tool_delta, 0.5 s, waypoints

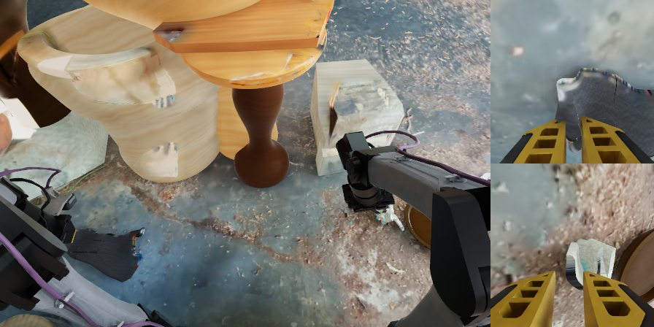R 266 669 313, 37 92 12, 93 -37 -4, 22. L -521 671 248, -4 100 3, 100 4 1, 9. Camera 712, -6 82 56, 100 8 0

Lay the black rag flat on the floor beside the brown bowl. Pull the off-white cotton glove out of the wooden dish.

R499500515500500500501 L500500500500500500491
